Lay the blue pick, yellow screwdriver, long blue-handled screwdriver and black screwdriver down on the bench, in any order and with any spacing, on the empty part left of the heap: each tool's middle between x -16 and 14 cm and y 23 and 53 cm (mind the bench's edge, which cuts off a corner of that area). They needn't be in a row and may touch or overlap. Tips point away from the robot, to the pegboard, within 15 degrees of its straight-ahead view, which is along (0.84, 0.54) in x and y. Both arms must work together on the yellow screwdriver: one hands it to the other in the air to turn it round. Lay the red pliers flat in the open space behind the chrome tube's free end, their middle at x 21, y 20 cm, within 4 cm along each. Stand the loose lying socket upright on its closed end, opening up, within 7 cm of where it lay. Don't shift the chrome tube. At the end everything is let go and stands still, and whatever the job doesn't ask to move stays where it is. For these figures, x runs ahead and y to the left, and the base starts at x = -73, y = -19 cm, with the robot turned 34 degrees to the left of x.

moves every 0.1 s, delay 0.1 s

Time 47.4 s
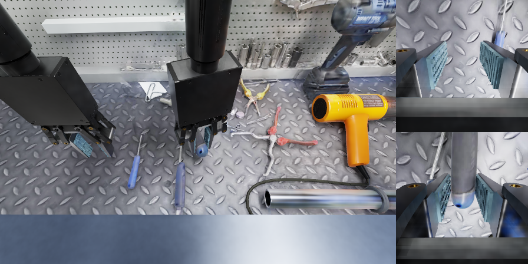C555 R501592301497600502595502530028 L447589299500600500600500502038 E500555

R503506474499512499490
R504507475499511499490
R504507478499510499490
R504506481499509499490
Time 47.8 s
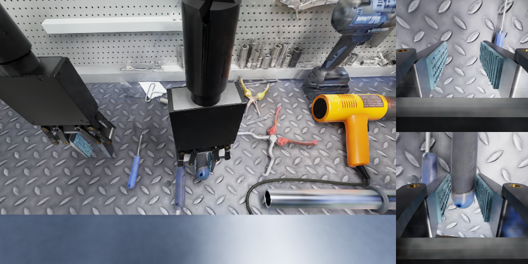C555 R502595290499600501599501512028 L447589299500600500600500502038 E500555

R504505484499508499490
R504504487500506499490
R503503491500504500490
R502502495
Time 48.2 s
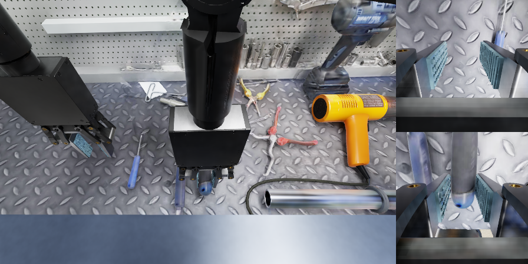C555 R504597285500600500600500503028 L447589299500600500600500502038 E500555

hold
hold
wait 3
R500504501
R500508501
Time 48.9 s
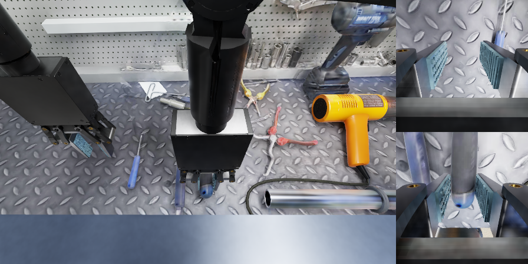C555 R504597284500600500600500502028 L447589299500600500600500502038 E500555

R500509500
R500508500
R500507500
R500506500
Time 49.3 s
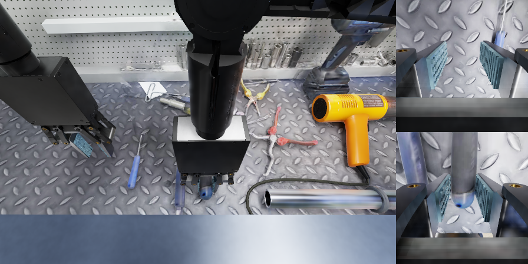C555 R504601284500600500600500502028 L447589299500600500600500502038 E500555

R500503500500500500514
R500500500500500500513
R500500500500500500512
R500500500500500500506
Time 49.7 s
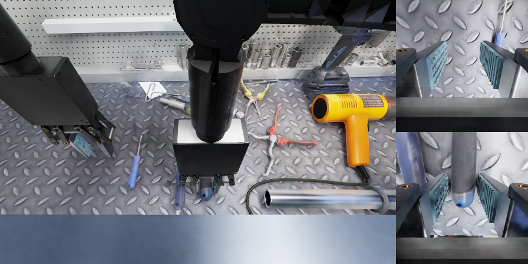C555 R504602284500600500600500502038 L447589299500600500600500502038 E500555

hold
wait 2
R500490500
R500479500
R500477500
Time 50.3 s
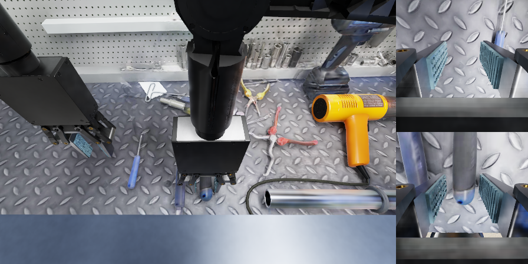C555 R504597284499600500600501502038 L447589299500600500600500502038 E500555

R500478500
R500487500
R500497500
hold
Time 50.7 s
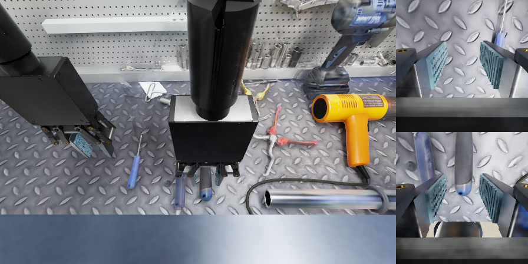C555 R504591285499600500600501502038 L447589299500600500600500502038 E500555

hold
L501499502
L505497507500496500500
L510494514500491499500
L514492521499488498500
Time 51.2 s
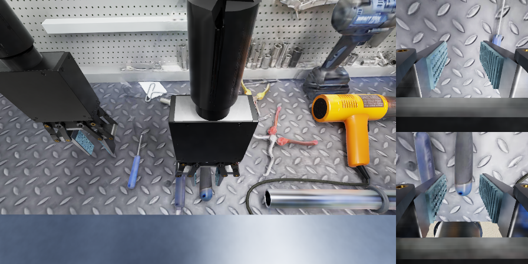C555 R504591285499600500600501502038 L449587302501600500600499509038 E500555

L519491526499485498500
L522491530499482499500
L524492532499480499500
L527494533498479499500
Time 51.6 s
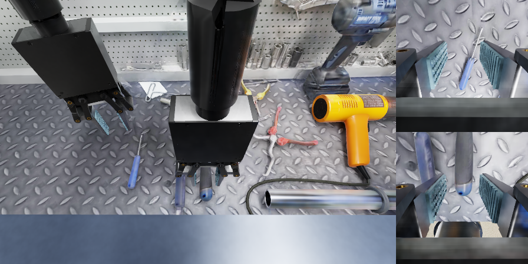C555 R504591285499600500600501502038 L458583315503600499593497536038 E500555

L529496534498478498500
L529498532498477499500
L528501530498478499500
L527503527498479499500
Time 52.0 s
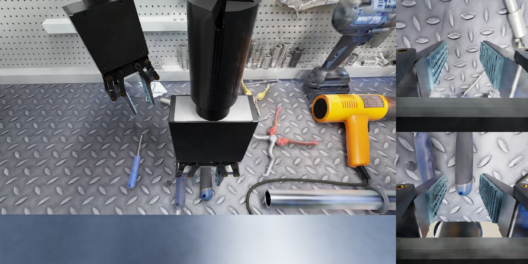C555 R504591285499600500600501501038 L470582329506600497575497566038 E500555

L525504524498479500500
L523506519498481500500
L520506515498484500500
L516505512498487500500
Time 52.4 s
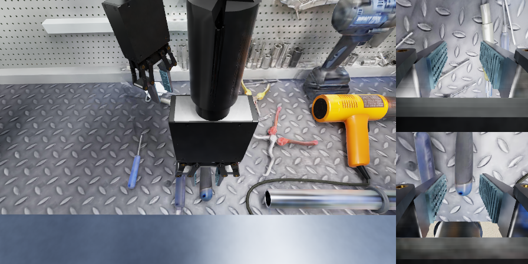C555 R504591285499600500600501501038 L480584339508600496552499585038 E500555

L511505508499491500500
L506503504499495500500
L503501501
hold
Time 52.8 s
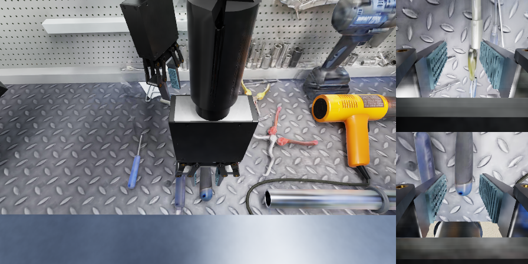C555 R504591285499600500600501501038 L483585341508600496544500590038 E500555

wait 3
R499500501
R498500505500497501500
R496500510501494504500
R494500514501492506500
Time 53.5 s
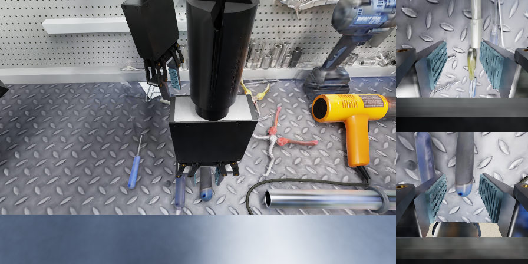C555 R503592286497600501600503507038 L483585341508600496544500590038 E500555

R492499519502489507500
R491500523503487508500
R492500526504486509500
R492499529505484509500
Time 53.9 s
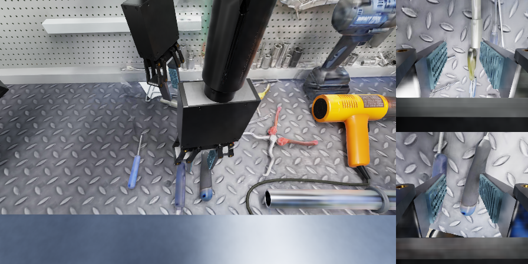C555 R499592295485599503595514527038 L483585341508600496544500590038 E500555

R493499531506483509500
R494500533508484509500
R495499535509484509500
R497499535510483509500
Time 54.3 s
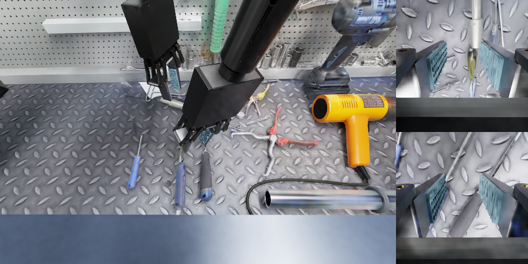C555 R497591309470595509581520554038 L483585341508600496544500590038 E500555

R499500536511484508500
R501500535512485507500
R502500533512485506500
R504500531512487504500
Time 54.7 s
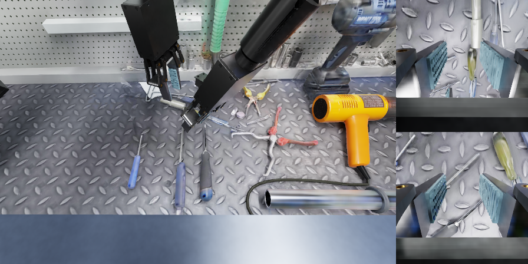C555 R496591324457589516562516577038 L483585341508600496544500590038 E500555

R505501528511489503500
R505501525511490503500
R505501522509492502500
R505500517507493501500
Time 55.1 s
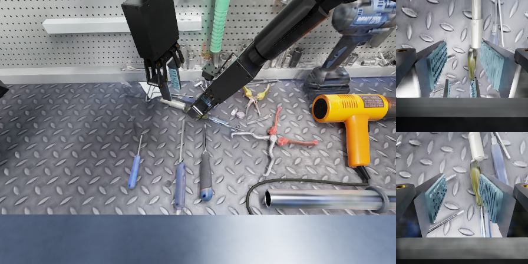C555 R498592335451584523548505587038 L483585341508600496544500590038 E500555

R504500512506495501500
R503500508503498501500
R501501503
hold
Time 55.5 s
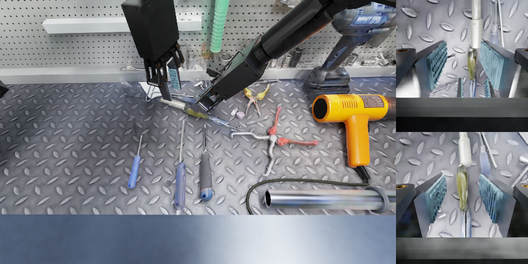C555 R500592338449582525544500590038 L483585341508600496544500590038 E500555

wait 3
R500504500501498500493
R499509500501497500493
R499510500500498500494
R500510500
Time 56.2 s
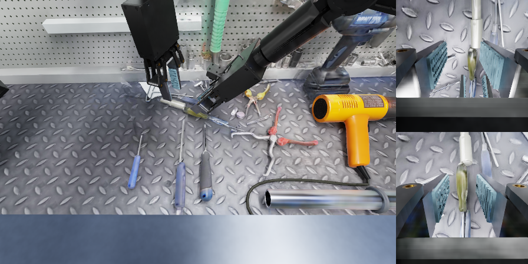C555 R499595338448582524541500591030 L483585341508600496544500590038 E500555

R500511500
R500511500
R500510500
R500509500
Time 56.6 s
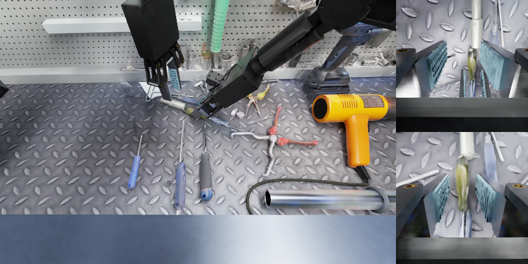C555 R499599338448582524541499591030 L483585341508600496544500590038 E500555

R500507500
R500507500
R500504500500499500469
R500501500500499500469
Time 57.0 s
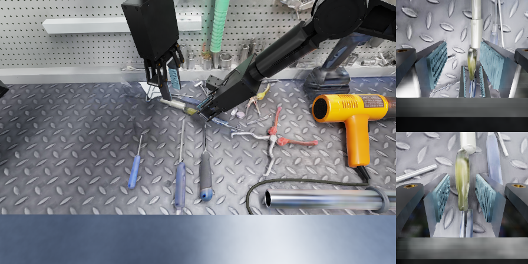C555 R499602338448582524540499591019 L483585341508600496544500590038 E500555

R500500500500500500481
R500500500499500500484
R500500500500500500484
R500500500500500500484
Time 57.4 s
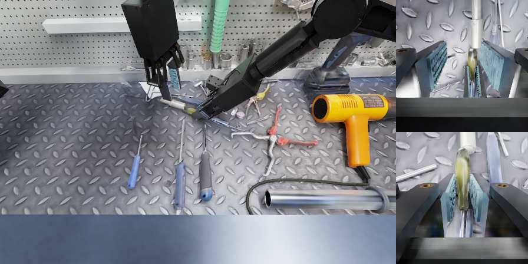C555 R499602338448582523540500591016 L483585341508600496544500590038 E500555

R499492500
R499485500
R494482500
R490482499
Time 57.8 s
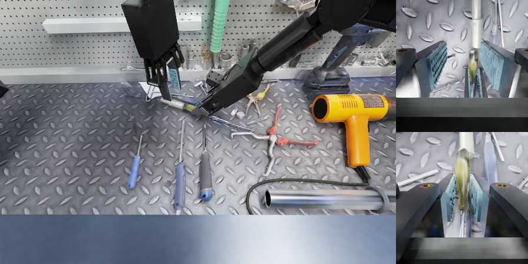C555 R498597339447582523541500591016 L483585341508600496544500590038 E500555

R486484499
R483486499
R483489499
R485490499
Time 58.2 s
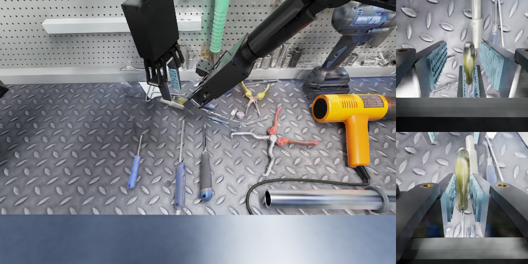C555 R492591338447582523541500591016 L483585341508600496544500590038 E500555

R492495499
R498499499
hold
hold
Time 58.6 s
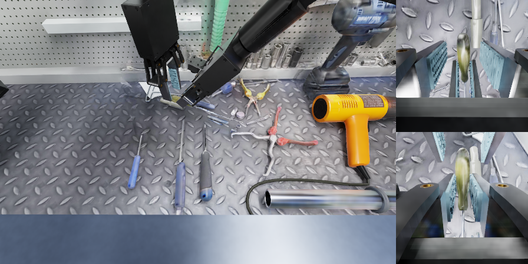C555 R490589338447582523540500592016 L483585341508600496544500590038 E500555

R500494500
R500489500
R500487500
R500487500
R500493500
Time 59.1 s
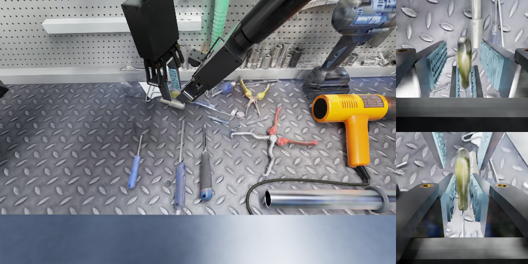C555 R490584338447582523541500591016 L483585341508600496544500590038 E500555

hold
hold
hold
L499500500500500500462
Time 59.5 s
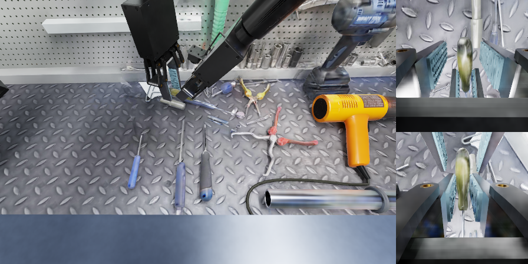C555 R490584338447582523541500591016 L483585341508600496544500590038 E500555

L500500500500500500462
L500500500500500500474
L500500500500500500484
L500500501500500500484
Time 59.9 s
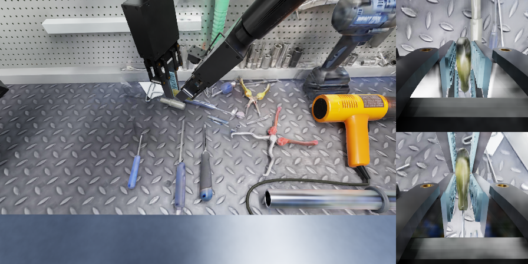C555 R490584338447582523541500591016 L483585341508600496544500590017 E500555

L500500500500500500484
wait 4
R499500500500500500519
R500500500500500500519
R500500500500500500517
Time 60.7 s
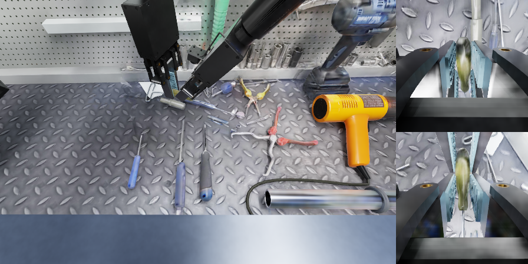C555 R490584338447582523540500591028 L483585341508600496544500590017 E500555

R500500500500500500506
hold
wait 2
R507489497
R513479494
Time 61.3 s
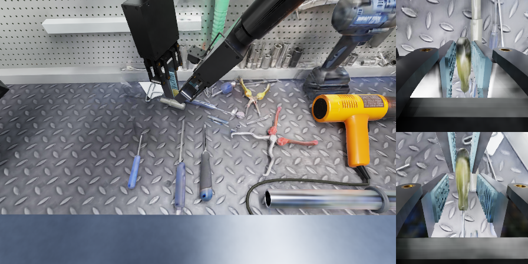C555 R490582337447582523540500592032 L483585341508600496544500590018 E500555

R515476494
R515476494
R508486497
R502496499
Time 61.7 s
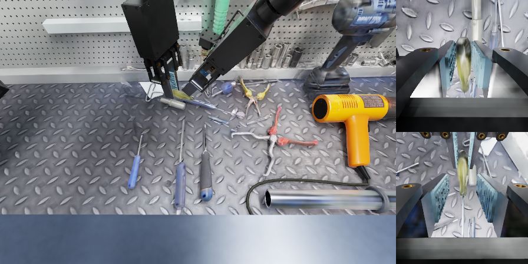C555 R496573335447582524541500591032 L483585341508600496544500590018 E500555

hold
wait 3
R503500502497506499495 L499501495500494500490
R507500503493512497495 L499502490500487500490
R508501503493512497500 L499501489500486500490
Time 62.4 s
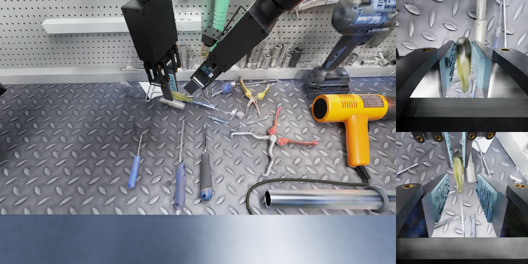C555 R498573336451584523549504587028 L482586339508600496534501594018 E500555

R507501502493512497500 L498501489500487500490
R507500502493512497500 L498501488500487500490
R507500502493512497500 L499501488500486500490
R507500503492513497500 L499502488500486500490
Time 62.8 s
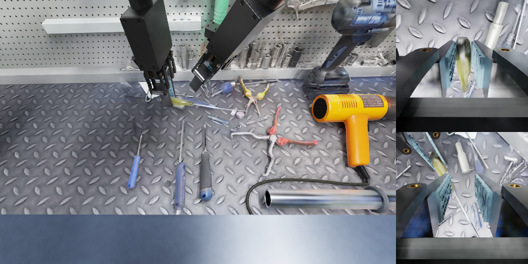C555 R501574337459589522565511575027 L482587333508600498513501599018 E500555

R507500503493512497500 L498502489501487500490
R508500503493512497500 L498501489501487500490
R508500502492513497500 L499501488500486500490
R507500502492512497500 L499502488500486500490
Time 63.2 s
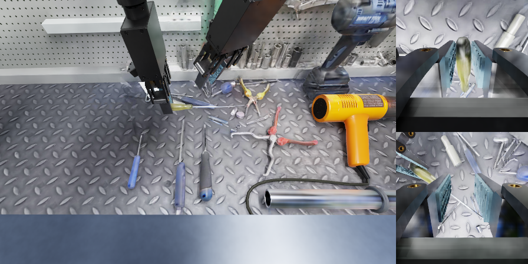C555 R505574338467593519579516559027 L481587328508600500491500600018 E500555

R507501502493512497500 L499502488500487500490
R507501502493513497500 L499501488500487500490
R507500502493512497500 L498501488500486500490
R507501502493512498500 L498501489500486500490
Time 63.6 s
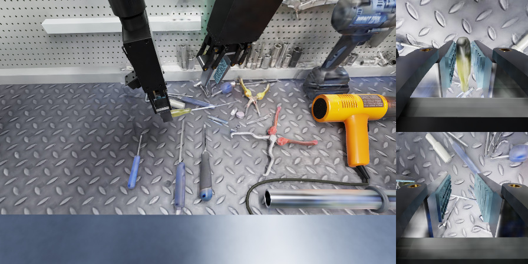C555 R508573339474596514589518541027 L481588323508600502469500595018 E500555

R507501502492513498500 L499501489500487500490
R507500502492513497500 L499502488500487500490
R507500502492512497500 L499502488500486500490
R507500503492512497500 L499501488500486500490
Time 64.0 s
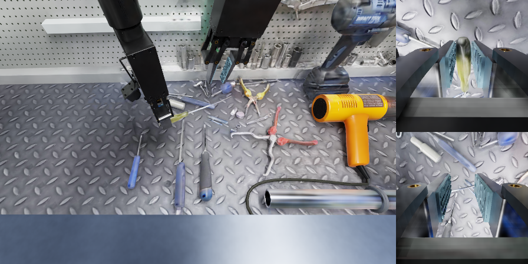C555 R511573340480598507596518520027 L480589318507600504449500586018 E500555

R507501502493512497500 L499501488500487500490
R507500503493513497500 L499502488500487500490
R507501502492513497500 L498502488500486500490
R507501502492512497500 L498501488500486500490
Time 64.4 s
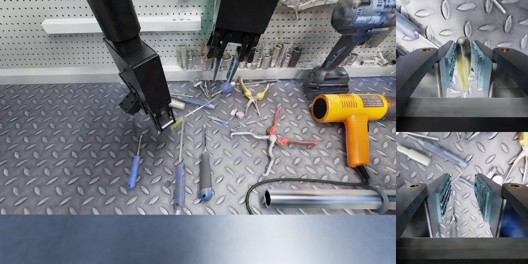C555 R514574341485599498599515498027 L480589313506600505432500573018 E500555

R507500503493512497500 L499501488500486500490
R507501502493513497500 L499502488500487500490
R506501501492513498500 L499502489500487500490
R506502501492512498500 L499501489500486500490
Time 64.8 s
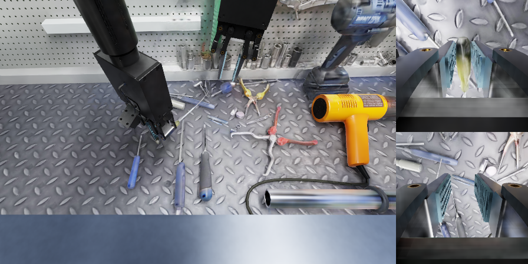C555 R518574343488599489597510478027 L479590308505600507418500557018 E500555

R506503502492513497500 L499501488500486500490
R505503501492513497500 L499501488500487500490
R506502501492512497500 L498500488500487500490
R507504502495508498500 L498500488500486500490
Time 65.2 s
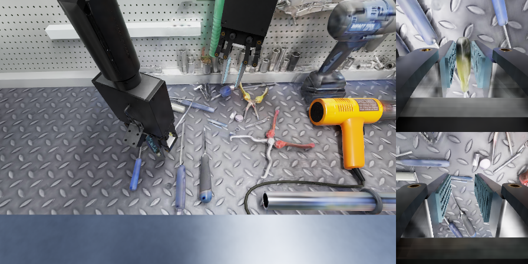C555 R521580341488597480591502458027 L478596300503600508407500537018 E500555

R507505502497504498500 L499499488500486500490
R506508503 L499501488500487500490
R505510503 L498501488500487500490
R504511502 L498501488500486500490
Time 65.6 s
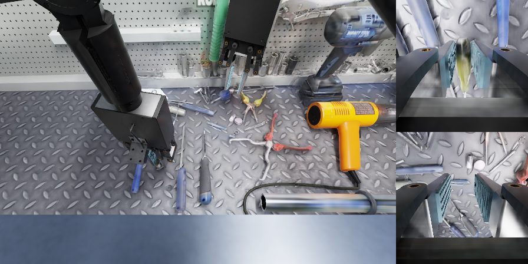C556 R523587341490597478589499455027 L477599295501600508401500516018 E500555

R504511501 L499501488500486500490
R503514501 L499504488500491501490
R503513501 L499503488500496501490
R503514501 L499505489
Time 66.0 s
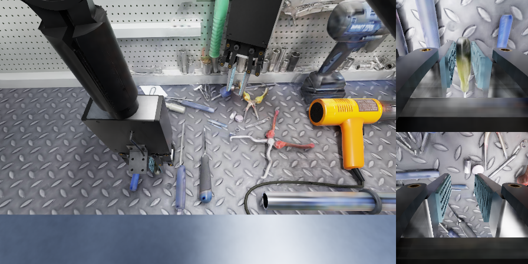C555 R524589342490597477590499456027 L477597290500600508400500501018 E500555

R504513501 L499503488
R506512502 L499503488
R505512503 L499504488
R503512502 L499504489
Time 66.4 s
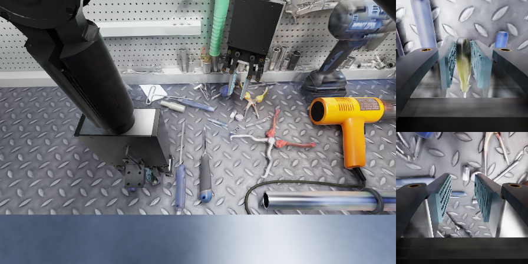C555 R526591342490597478590499456027 L477596284499600508400499501018 E500555

R503511501 L499504490
R502508501 L499503494
R502507501 L499504495
R502508501 L499505494
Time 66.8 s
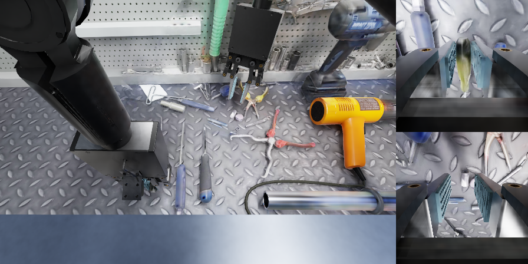C555 R527595342490597478590499456027 L476597281499600508400499501018 E500555

R502508501 L500505494
R501505500 L500504496
R501505501 L500504498
R502506501 L500505499
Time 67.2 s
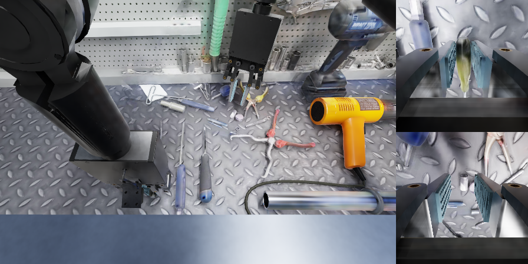C555 R527597343490597478590499456027 L476598279499600508400499501018 E500555

R502506500 L500506499
R502506501 L500506499
R501505501 L500505500
R501504501 L500504500
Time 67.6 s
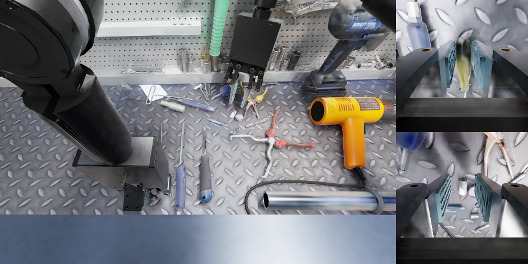C555 R528599343490597478590499456027 L476600279499600508400499501018 E500555

R501504501 L500504500
R501504500 L500504500
R501504500 L500503500
R501503501 L500503500
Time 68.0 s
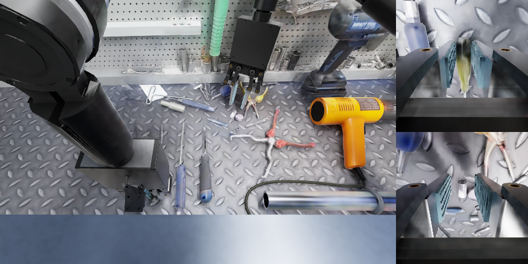C555 R528600343490597478590499456027 L476602279499600508400499501018 E500555

R501503501 L500503500
R501503500 L500503500
R500503500 L500503500
R500502501 L500503500
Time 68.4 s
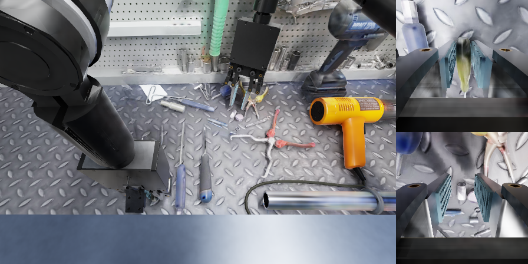C555 R529601343490597478590499456027 L476603279499600508400499501018 E500555

L500503500
L500503500
L500503500
L500503500
